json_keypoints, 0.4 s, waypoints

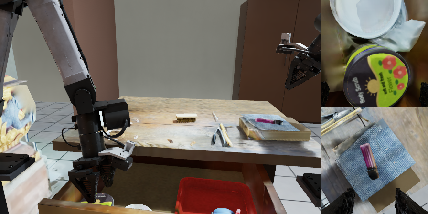R 285 -358 163, 26 41 -87, 84 -55 -1, 43. L 57 145 -74, -23 -18 -96, -97 7 22, 94. Camera -409 -67 287, 95 12 -29, 13 -99 0
{"right": {"points": [253.8, -407.2, 267.3, 258.8, -340.3, 162.9, 311.7, -374.8, 162.4]}, "left": {"points": [83.9, 167.3, 40.9, 1.5, 149.3, -61.6, 112.1, 140.9, -86.1]}}

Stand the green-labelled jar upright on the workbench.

{"right": {"points": [253.7, -407.2, 267.3, 258.3, -340.0, 163.0, 312.1, -375.1, 162.5]}, "left": {"points": [82.2, 174.3, 45.5, 1.0, 156.2, -58.1, 112.3, 147.8, -81.1]}}
